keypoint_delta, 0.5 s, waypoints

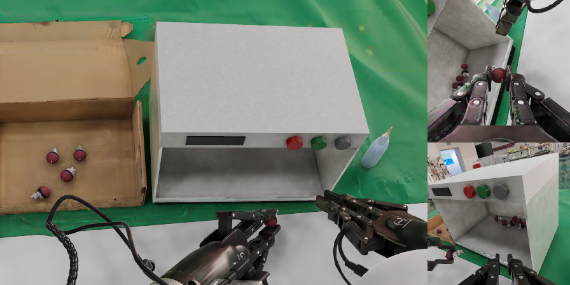R 289 782 416, -66 44 61, 74 23 63, 13. L 189 769 370, 59 43 68, 33 64 -69, 18. Camera 886, 12 83 54, 99 -14 0

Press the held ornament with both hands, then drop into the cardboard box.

R466496497494501486471497472 L500500500496491509504508491
